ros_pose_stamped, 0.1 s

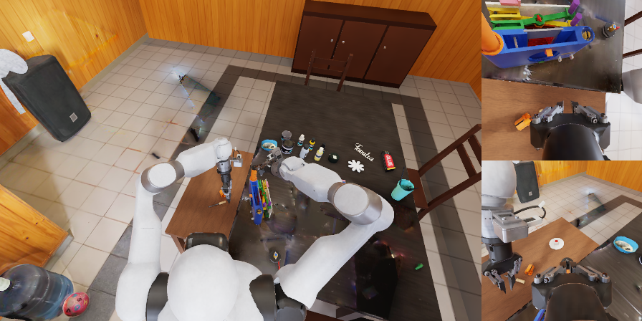R 608 -152 223, 57 43 -70, 60 -80 0, 8. L 484 -23 101, -39 -12 -91, -92 12 38, 17. Camera -119 -62 1162, 63 -1 -77, 1 -100 2
right_pose: {position: {x: 0.6076, y: -0.1523, z: 0.2231}, orientation: {x: -0.874, y: -0.293, z: -0.367, w: 0.122}}
right_gripper: {position: 0.0077}
left_pose: {position: {x: 0.4843, y: -0.0234, z: 0.1008}, orientation: {x: 0.658, y: -0.723, z: -0.089, w: 0.189}}
left_gripper: {position: 0.0168}

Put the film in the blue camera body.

right_pose: {position: {x: 0.6077, y: -0.1524, z: 0.2124}, orientation: {x: -0.875, y: -0.293, z: -0.366, w: 0.123}}
right_gripper: {position: 0.0000}
left_pose: {position: {x: 0.4842, y: -0.0234, z: 0.1008}, orientation: {x: 0.658, y: -0.723, z: -0.089, w: 0.189}}
left_gripper: {position: 0.0176}
